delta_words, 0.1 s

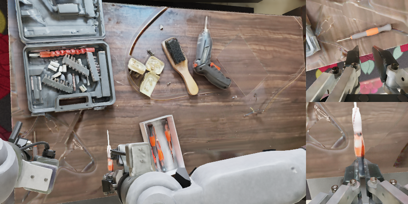R 192 791 -120, 0 100 0, 99 0 10, 10. L 2 773 -72, 21 98 -4, -23 1 -97, 21. Camera 867, 35 93 7, 94 -35 0

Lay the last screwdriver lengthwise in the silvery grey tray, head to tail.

R right 26 up 2 ccw 1 close 5 L left 3 away 3 tipnear 5 ccw 26 tipleft 2 open 2
